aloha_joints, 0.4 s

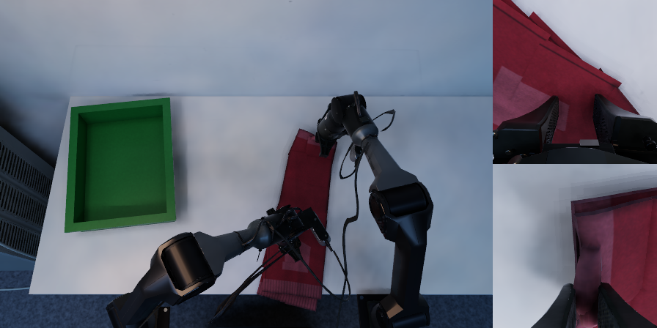R joints 12 127 -105 4 63 115, 463 -173 68, 13 10 -99, -97 23 -10, 12. L joints -61 120 -78 1 47 1, 195 -59 20, 3 -5 -100, 88 47 0, 33. Camera 7 42 1063, 36 -1 -93, -2 -100 0
[-1.060, 2.092, -1.360, 0.009, 0.824, 0.011, 0.33, 0.217, 2.211, -1.829, 0.069, 1.096, 2.002, 0.12]

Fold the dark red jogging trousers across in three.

[-1.058, 2.103, -1.358, 0.009, 0.828, 0.003, 0.34, 0.225, 2.189, -1.814, 0.052, 1.093, 2.017, 0.00]
